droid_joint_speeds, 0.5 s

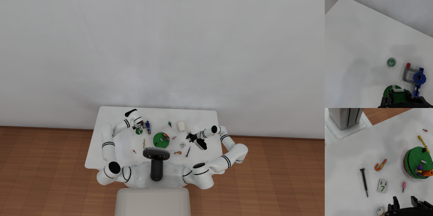R joints 30 60 -132 -80 111 56 221, 329 -249 153, 11 44 -89, 49 75 44, 33. L joints -67 -89 139 69 -62 -77 -86, 433 179 145, 22 12 -97, 49 -87 0, 32. Camera -149 -22 1473, 50 0 -86, 1 -100 1

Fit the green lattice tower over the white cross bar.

[-0.01, 0.02, 0.05, 0.00, -0.05, 0.04, -0.44, 0.46, -0.29, -0.26, -0.03, -0.03, 0.00, -0.22, -0.43, 0.67]
